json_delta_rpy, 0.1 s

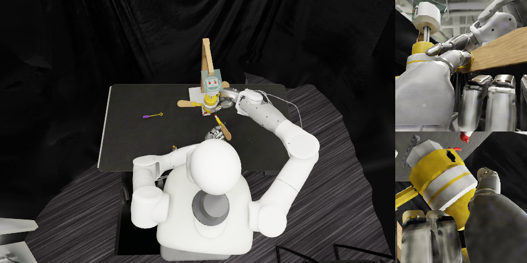R 543 6 266, -20 67 -72, -96 -26 2, 91, tips -55 -50 201, -53 -156 200, -17 -80 100, 3 -81 93, 21 -87 83. L 431 -55 237, 30 -26 92, 44 -82 -38, 5, tips -29 96 191, -30 109 193, -13 80 100, 8 81 93, 26 87 83. Camera 1 43 1275, 35 2 -94, 9 -100 1

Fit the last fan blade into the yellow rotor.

{"right": {"position": {"x": 0.0, "y": 0.0, "z": -1.2}, "grip": 0.95}, "left": {"grip": 0.00}}
